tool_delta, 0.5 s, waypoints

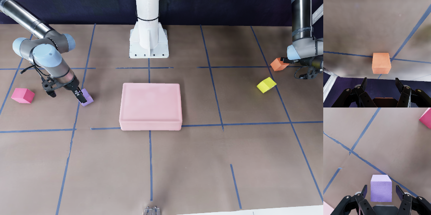R -394 755 407, 0 100 0, -60 0 80, 88. L 818 717 688, -15 67 73, -98 0 -21, 88. Camera 807, 4 91 42, 100 -5 0

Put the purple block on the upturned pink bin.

R498500513499499500460 L500500500500500500499
